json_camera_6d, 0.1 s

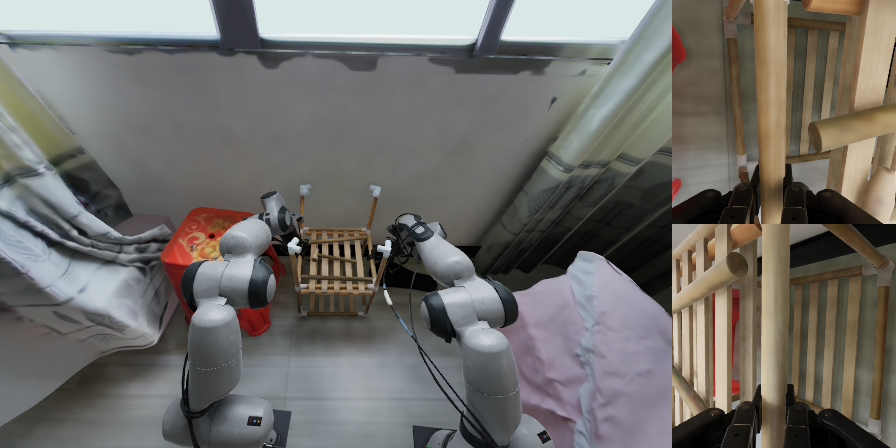R 161 162 1272, -74 40 54, 67 48 57, 21. L -164 151 1267, 27 75 60, 96 -21 -17, 20. Camera 1337, 3 -66 -75
{"right": {"position": [0.161, 0.162, 1.272], "rotation": [0.035, -0.785, 0.618, 0.672, 0.476, 0.566], "gripper": 0.021}, "left": {"position": [-0.164, 0.151, 1.267], "rotation": [-0.006, -0.626, 0.780, 0.963, -0.215, -0.165], "gripper": 0.020}}

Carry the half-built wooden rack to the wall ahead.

{"right": {"position": [0.161, 0.163, 1.275], "rotation": [0.036, -0.786, 0.618, 0.672, 0.477, 0.567], "gripper": 0.000}, "left": {"position": [-0.163, 0.153, 1.269], "rotation": [-0.001, -0.628, 0.778, 0.962, -0.214, -0.171], "gripper": 0.000}}
